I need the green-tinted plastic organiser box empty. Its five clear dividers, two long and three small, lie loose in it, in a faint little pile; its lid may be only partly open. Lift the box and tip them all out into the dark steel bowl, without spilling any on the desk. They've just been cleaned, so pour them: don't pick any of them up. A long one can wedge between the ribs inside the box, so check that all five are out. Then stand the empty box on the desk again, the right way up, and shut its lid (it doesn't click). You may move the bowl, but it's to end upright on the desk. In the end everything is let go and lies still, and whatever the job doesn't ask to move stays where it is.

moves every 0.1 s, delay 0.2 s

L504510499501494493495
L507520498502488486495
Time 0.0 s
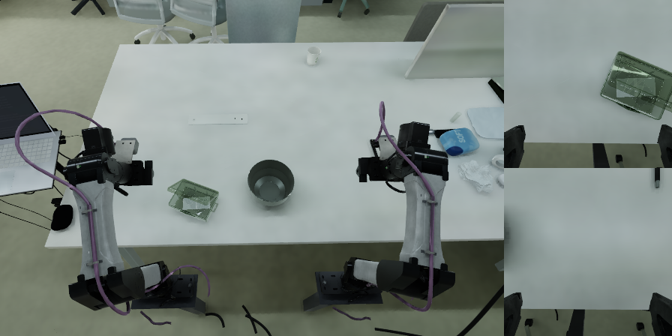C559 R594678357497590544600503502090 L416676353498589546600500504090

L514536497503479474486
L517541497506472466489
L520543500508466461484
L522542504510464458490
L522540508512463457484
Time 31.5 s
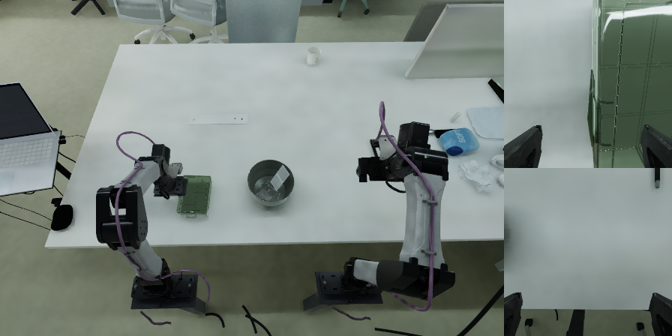C559 R594678357497590544600503502090 L431738366510599509599490497066

L497507494
L497507494
L497507494
L497498494
L497488494
L497470492498500501505
L497451492498500501505
L498432490499500501516
L499422487500500500514
L500431481498500500513
L500443476496500499506
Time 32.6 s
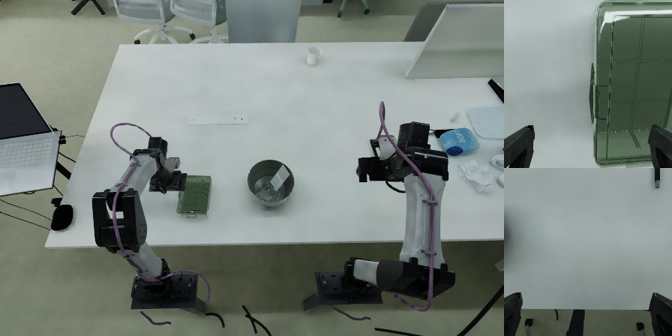C559 R594678357497590544600503502090 L430726367508599510600492497080

L501466476494500499500
L501480480495500499500
L501487484496501499500
L501488489
L500488493
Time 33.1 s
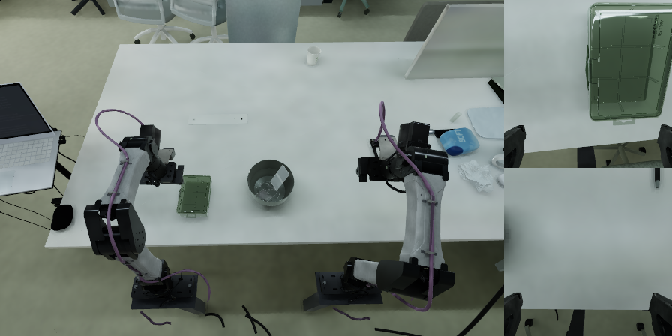C559 R594678357497590544600503502090 L430712364508599508600492498089

L500488495
L500489496
L501491497
L501495498
hold
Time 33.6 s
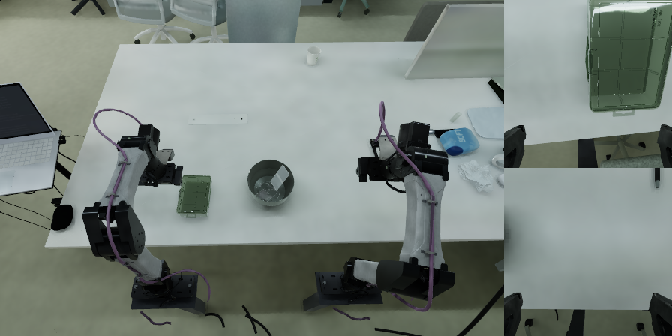C559 R594678357497590544600503502090 L429709362508599507600492497089

hold
L501501501
hold
hold
hold
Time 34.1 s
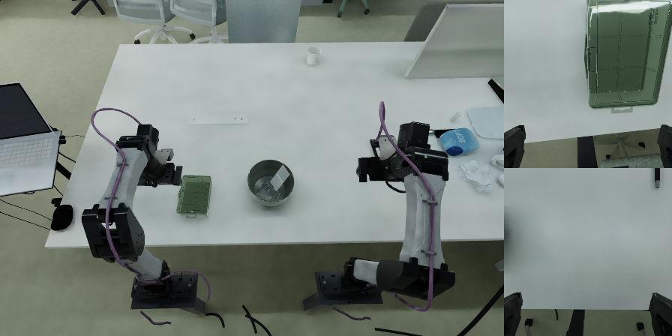C559 R594678357497590544600503502090 L430708362509599507600492497089

hold
hold
hold
hold
hold
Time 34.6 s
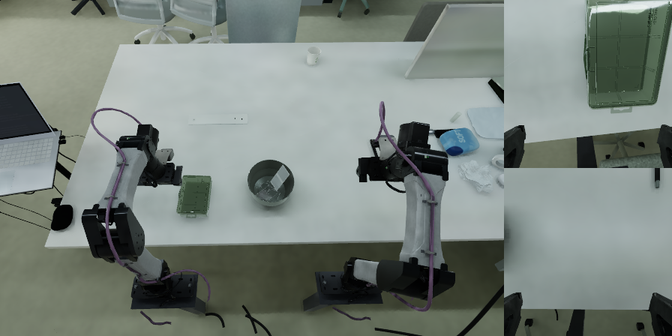C559 R594678357497590544600503502090 L430708362509599507600491497089

hold
hold
hold
hold
hold
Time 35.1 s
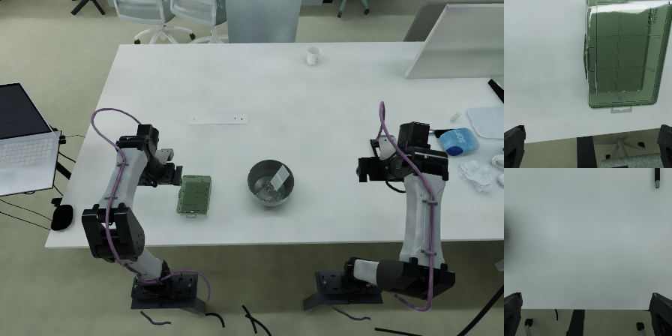C559 R594678357497590544600503502090 L430708362509599507600491497089

hold
hold
hold
hold
hold
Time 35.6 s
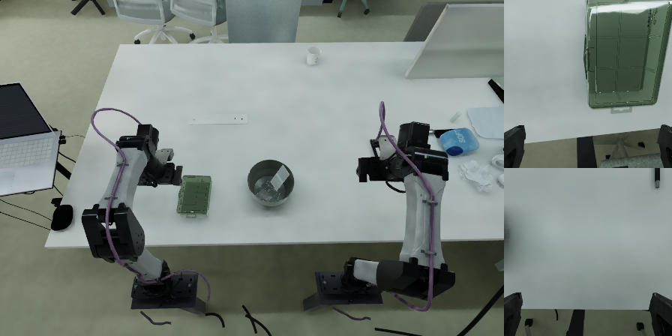C559 R594678357497590544600503502090 L430708362509599507600491497089

done
